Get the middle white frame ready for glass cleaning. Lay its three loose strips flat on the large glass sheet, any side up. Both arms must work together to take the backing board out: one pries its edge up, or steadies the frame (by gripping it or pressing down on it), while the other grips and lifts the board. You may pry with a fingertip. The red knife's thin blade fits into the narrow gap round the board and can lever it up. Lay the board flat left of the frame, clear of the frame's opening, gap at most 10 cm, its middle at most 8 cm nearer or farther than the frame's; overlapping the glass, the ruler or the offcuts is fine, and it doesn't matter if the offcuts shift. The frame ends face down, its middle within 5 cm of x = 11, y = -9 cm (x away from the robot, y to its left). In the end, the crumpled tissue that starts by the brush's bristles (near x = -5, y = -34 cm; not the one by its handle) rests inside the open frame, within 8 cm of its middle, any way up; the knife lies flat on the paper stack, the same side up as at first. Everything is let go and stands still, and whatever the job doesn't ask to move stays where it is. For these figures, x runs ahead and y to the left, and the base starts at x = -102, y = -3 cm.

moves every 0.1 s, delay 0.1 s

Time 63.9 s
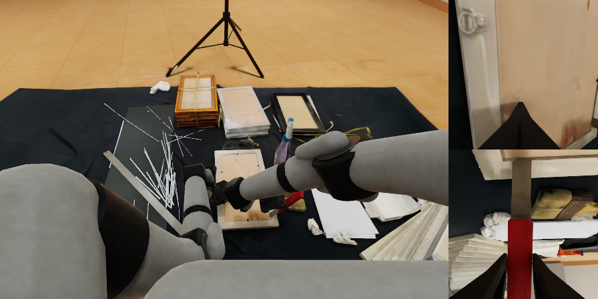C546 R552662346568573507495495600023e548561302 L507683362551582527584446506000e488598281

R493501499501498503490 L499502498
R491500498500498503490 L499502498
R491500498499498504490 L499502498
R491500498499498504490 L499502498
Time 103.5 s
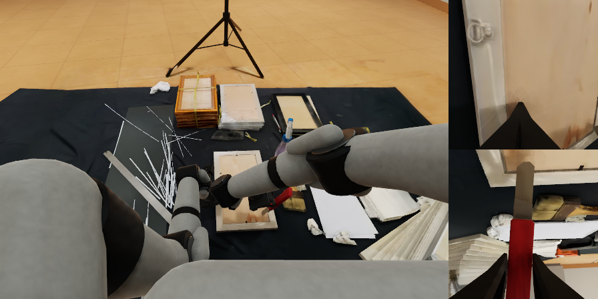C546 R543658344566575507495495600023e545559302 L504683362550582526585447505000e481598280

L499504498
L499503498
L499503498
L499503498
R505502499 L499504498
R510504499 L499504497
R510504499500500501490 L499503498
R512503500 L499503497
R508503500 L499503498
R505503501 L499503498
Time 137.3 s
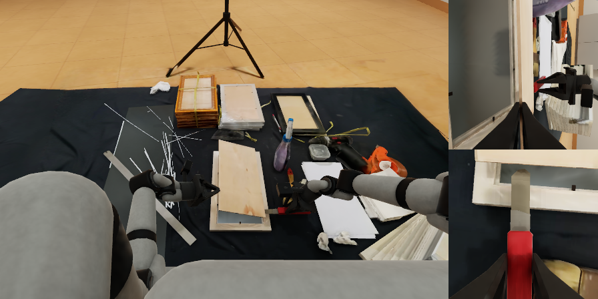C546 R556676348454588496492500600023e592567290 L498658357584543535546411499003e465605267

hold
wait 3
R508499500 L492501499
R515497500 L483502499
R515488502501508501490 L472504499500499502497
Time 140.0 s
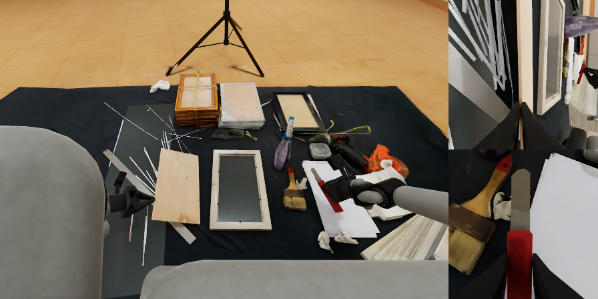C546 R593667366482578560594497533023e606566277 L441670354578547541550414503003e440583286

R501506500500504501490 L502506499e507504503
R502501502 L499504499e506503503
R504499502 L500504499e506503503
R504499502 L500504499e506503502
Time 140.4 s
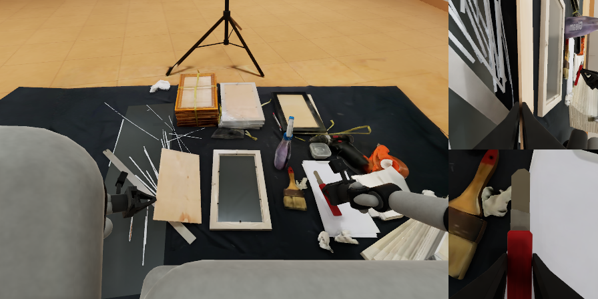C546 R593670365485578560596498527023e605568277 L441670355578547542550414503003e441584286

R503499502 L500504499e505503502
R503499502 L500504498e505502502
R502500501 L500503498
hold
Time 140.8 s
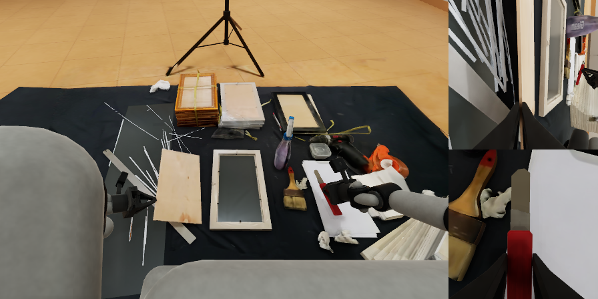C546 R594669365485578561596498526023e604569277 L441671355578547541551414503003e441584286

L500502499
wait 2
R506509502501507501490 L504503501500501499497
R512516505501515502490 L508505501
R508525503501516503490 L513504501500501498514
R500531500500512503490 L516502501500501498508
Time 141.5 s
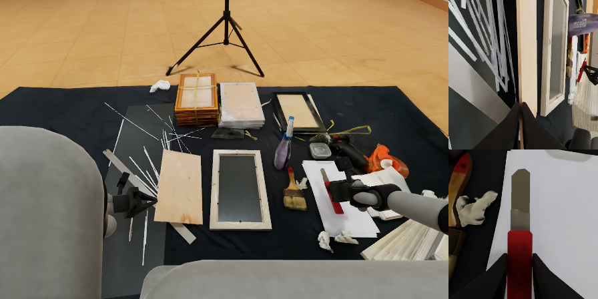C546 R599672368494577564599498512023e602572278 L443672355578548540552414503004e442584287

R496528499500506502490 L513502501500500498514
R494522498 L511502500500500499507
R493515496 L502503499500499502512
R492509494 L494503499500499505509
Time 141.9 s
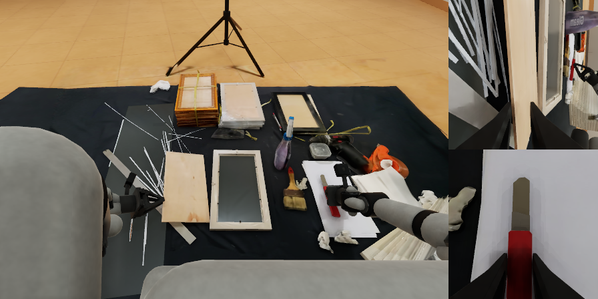C546 R601680370499576565600499503023e595579281 L447673355579547540550414502019e444585287

R492505494499498501517 L491504499499499506505
R494504495499499501517 L489505500499500506500
R494504496499499501515 L490505501500500506500e500504496
R494503498 L488506501500500507500e500503497
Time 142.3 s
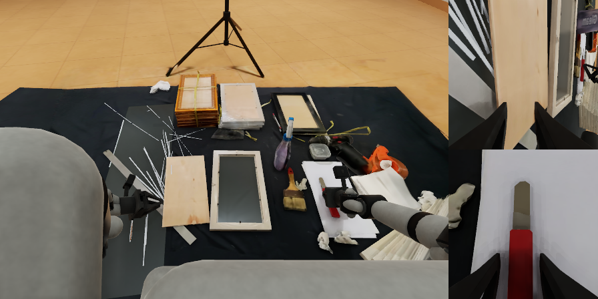C546 R602681368498576565600500503037e595579280 L446675354575553540557418503026e446585285

R497503498 L490509498499499506500
R499502498 L491509497499499505500
R499492499500499500507 L487507498499500504500e499501504
R498481500500499501507 L481505499500500503500e498498506
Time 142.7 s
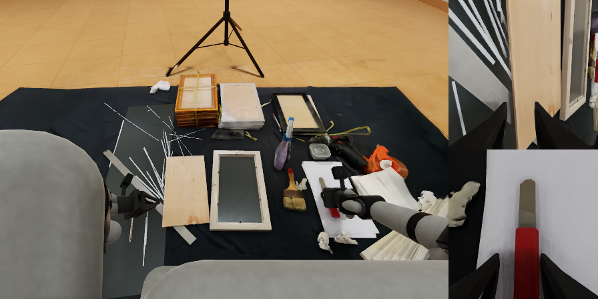C546 R599681368497576565600501504039e597578280 L442677353570560540564423504026e445585284

R506471496500500499517 L479500501500499504500
R513463493501501498514 L482494505500500506500
R510468494501501498508 L484493504500500506500
R509484496 L482490504500499507500
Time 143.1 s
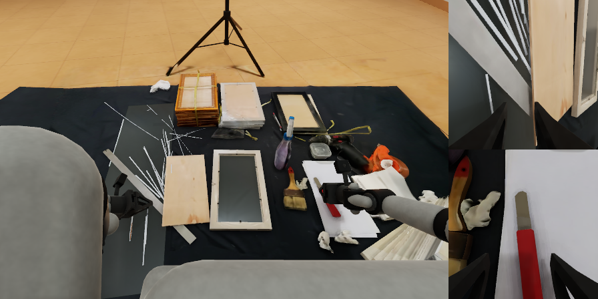C546 R597671366495576565600502505056e603573276 L434678354566564539568427504026e443585286

R505493499 L491482501500499508500
R502495501e503499498 L494468502500500512500e500549440
R503497501e504501498 L502477494499501509500e500542449
L508480481497501504540e498531457
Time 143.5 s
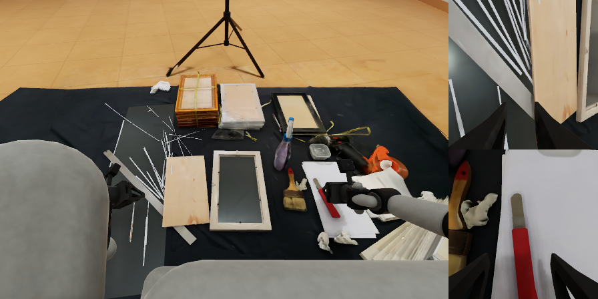C546 R598668365495576565600502506057e607570275 L429669357556571541577437504026e444590277

R505501499 L506477478497500500540
R504500500 L500484486498500500540
R503500500 L500481491500500499529
L501478491500500498518
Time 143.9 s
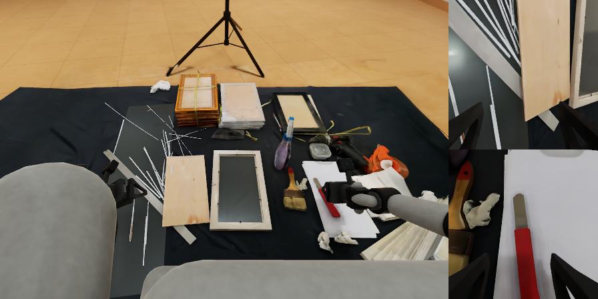C546 R598668365495576565600501506057e607569274 L431661351554575538580440505077e443597265

L500477492500500498506
L500488494
L502491494
L502490494
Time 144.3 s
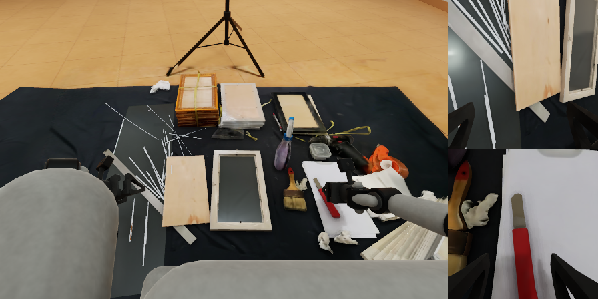C546 R599667365496576565600501505057e607569274 L431654349555574538579439505088e441597262

L501488495
L501490496
L502492496
L501493495
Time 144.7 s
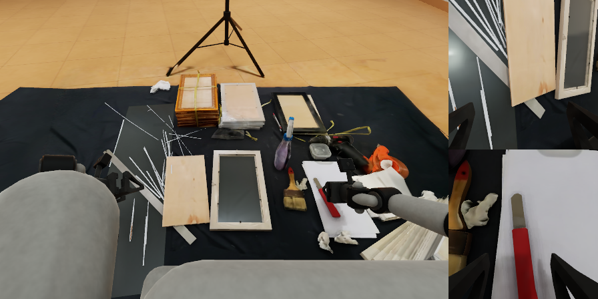C546 R599667365496576565600501505057e607569274 L431650347555574539579439505088e440597260

L502493496
L502493496
L502495497
L501497498
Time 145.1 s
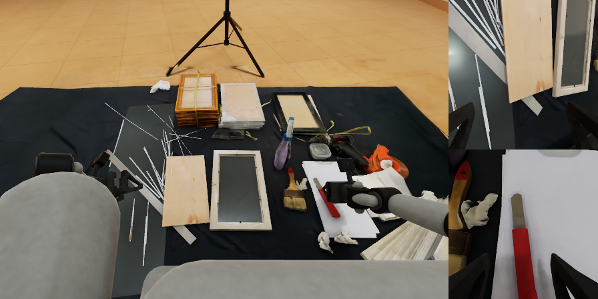C546 R599667365496576565600501505057e607569274 L431647346554574539579439505088e439597259

L502499498
L502499498
L502499499
L502499499
hold
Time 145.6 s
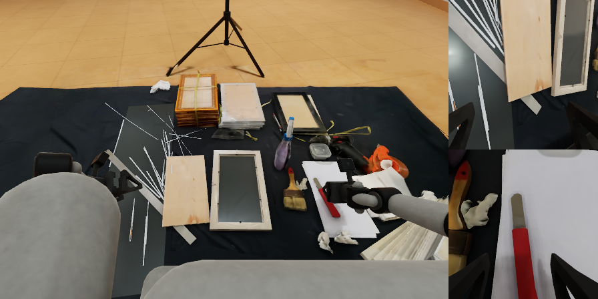C546 R599667365496576565600501505057e607569274 L431647346555574538579439505088e439597258

hold
hold
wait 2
R496502500499500501500e499503500
R483506499498498502500e497508499
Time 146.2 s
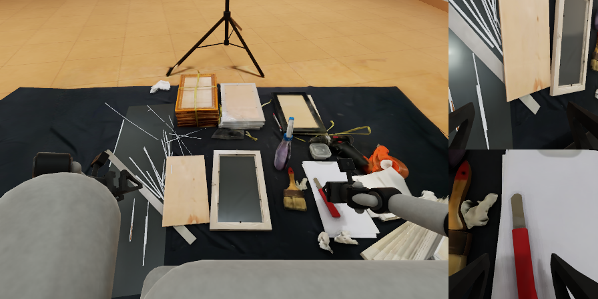C546 R599667365496576565600501505057e607570274 L431646346555574538578438505088e439597258

R463509500497496504500e494515499
R446513498496494506500e490522497
R431513497496493509500e485529495
R427511496495493509500e482534492
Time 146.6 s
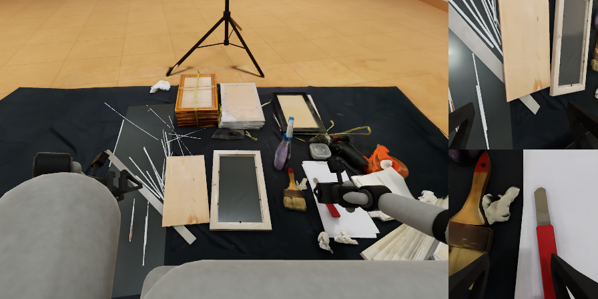C546 R588670364490579561599506509057e605575273 L431646346555574538578438505088e439597258

R430507494495494508500e479537489
R436503493495495507500e476538486
R446500490495496506500e473538482
R461497489496499504500e471538478
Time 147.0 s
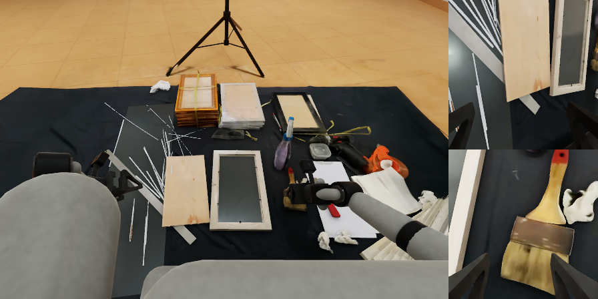C546 R564671362478582553598516516057e597588268 L431646346555574538578438505088e439597258

R477496486495503502500e469536475
R492498481494506500500e467533472
R507499475493508498500e467529471
R519502468492510497500e467525469
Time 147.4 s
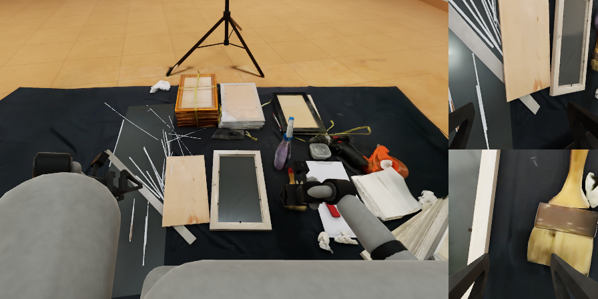C546 R560668356481586548598516509057e585601258 L431646346555574538578438505088e439597258

R528505461490512496500e468521470
R532507455489513495500e469517472
R532507452489513495500e471513474
R529507453489512496500e475510478
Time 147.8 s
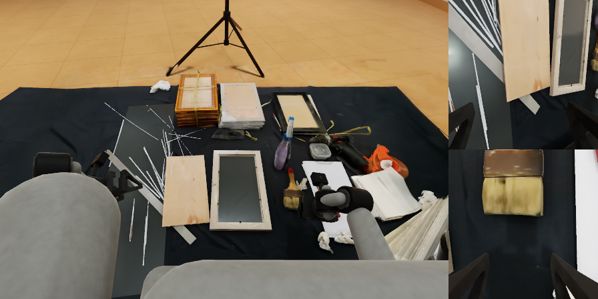C546 R574669340496593537599508491057e574608247 L431646346555574538578438505088e439597258

R523506457490511497500e479507482
R516503467493508497500e484505487
R508502481496505498500e489503492
R502501494e495502498
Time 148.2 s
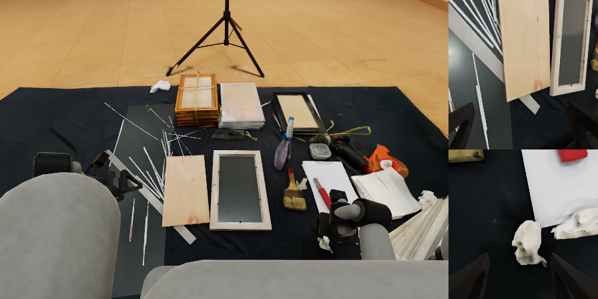C546 R584671324506597524597500477057e567611240 L431646346555574538578438505088e439597258

hold
R499500502
R498500502
R498499502
R499500502
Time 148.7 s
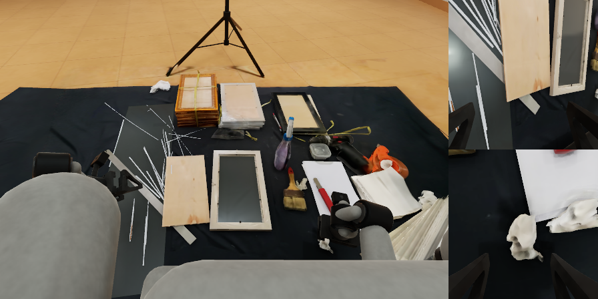C546 R584671323506597523597499476057e566611239 L431646346555574538578438505088e439597258

R499500501
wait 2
R501510502498500501500
R503518505496499501500
R503524505496499501500
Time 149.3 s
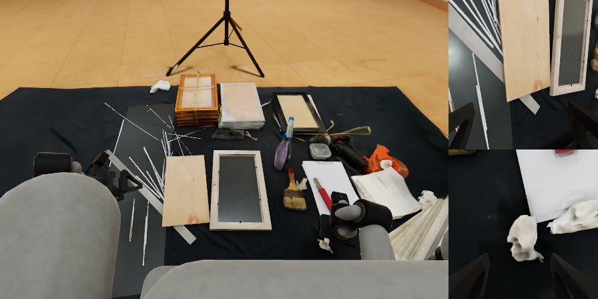C546 R584673323506597521597500475057e566611240 L431646346555574538578438505088e439597258

R503522507498500501500e498501513
R501519503e494502508
R498516502
R497510503
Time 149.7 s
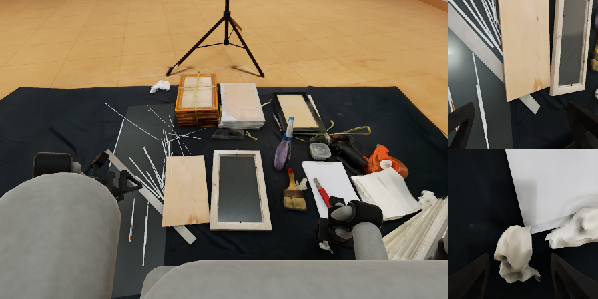C546 R587681324506598518597498475057e566610244 L431646346555574538578438505088e439597258

R498507502
R497505503
R498506503
R498506502e493502501
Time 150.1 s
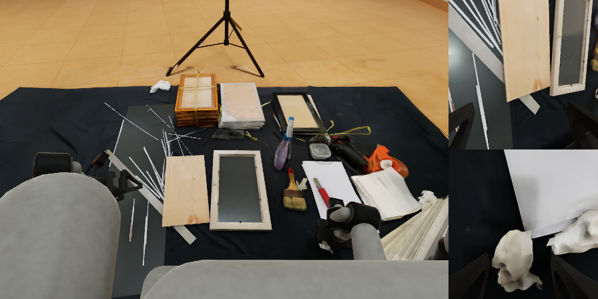C546 R587683324506598518597499475057e566611245 L431646346555574538578438505088e439597258

R498505502e492502501
R496503502501500501461
R497503500501500501461
R499502500500499501475
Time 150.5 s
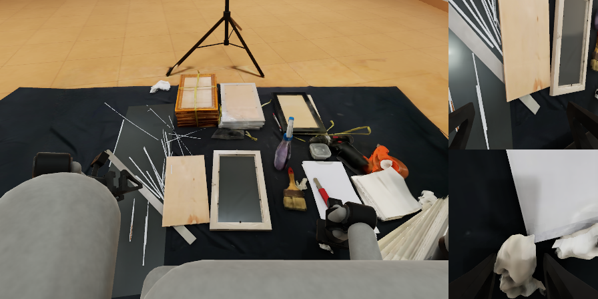C546 R586684325506598518597499475040e564611246 L431646346555574538578438505088e439597258

R498503500500499501482
R500502500500500500482
R500501500500500500482
R501488500
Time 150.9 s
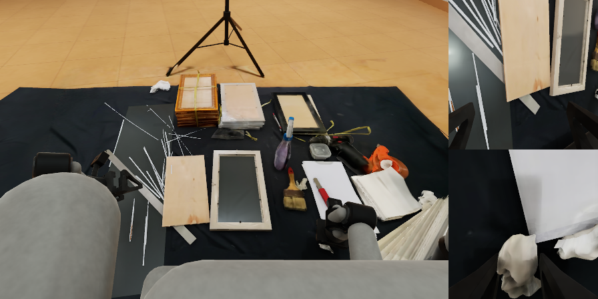C546 R586684325505598518597500475036e564611245 L431646346555574538578438505088e439597258

R500474500
R496464508506497499490
R492462513510494498490
R495480504505496498490
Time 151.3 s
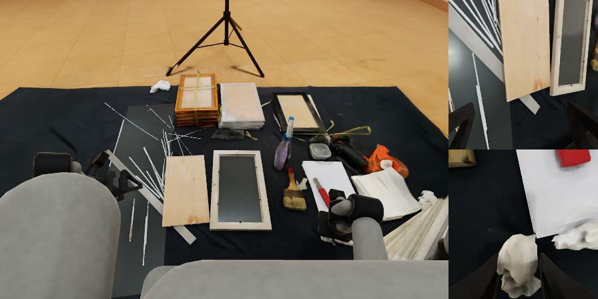C546 R585672328505597525597500478036e564611244 L431646346555574538578438505088e439597258

R497497498
R500504496
R499504496
R499503496
R499503496
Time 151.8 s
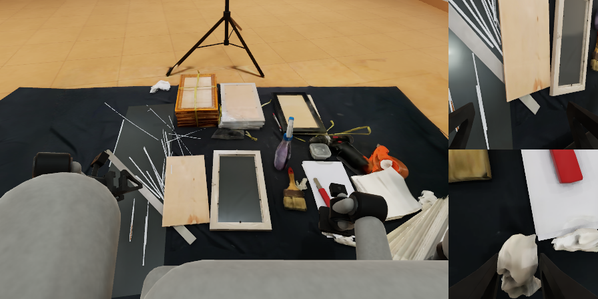C546 R584668330506596529598500480036e565611242 L431646346555574538578438505088e439597258

R500503498
R501502499
hold
hold
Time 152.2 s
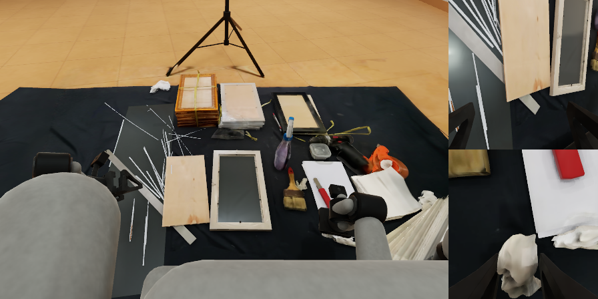C546 R584669329506596527598500480036e565611242 L431646346555574538578438505088e439597258

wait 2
R489502507502497500490
R478504514503495501490
R470503521504494501490
R473500524505494499490
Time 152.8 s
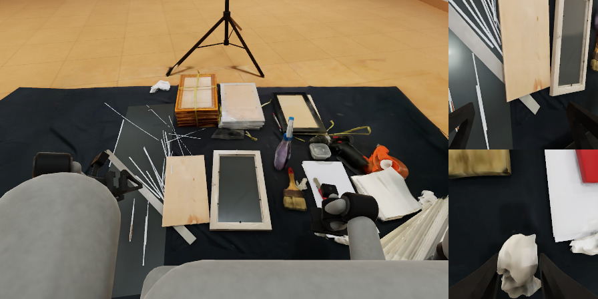C546 R577670331503596529599501485036e564611243 L431646346556574538578438505088e439597258

R474498524505495500490
R474499522504495500490
R473499523505495500490
R469498525505494501490e487501513
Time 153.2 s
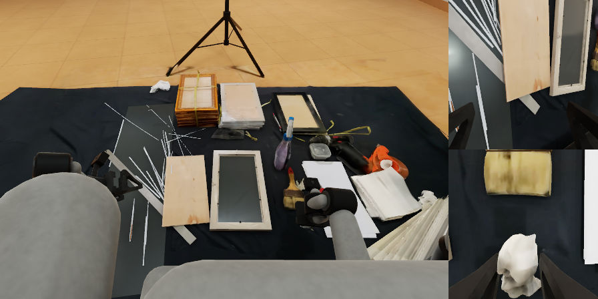C546 R566671338501594533600501494036e562611247 L431646346556574538578438505088e439597258

R472497525505494500490e486500514
R467496526505494502490
R467497525505494502490
R469497525505494501490
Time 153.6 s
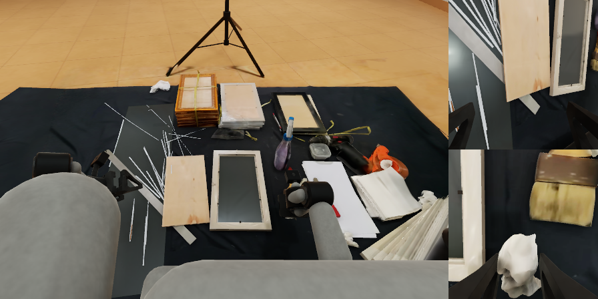C546 R554671346498593537600501503036e558610252 L431646346556574538578438505088e439597258

R469497525505493501490
R469497525505494501484
R470498526505494500484
R469498526505494500484
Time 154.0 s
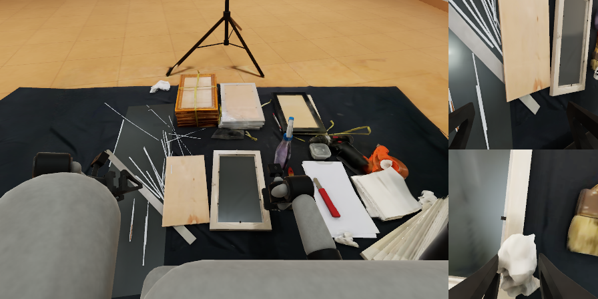C546 R542671354493591541599502513034e556609258 L431646346556574538578438505088e439597258

R469498526506494501490e486495517
R470500526506494501490e485495517
R467503523505493502490
R469503521504494502490
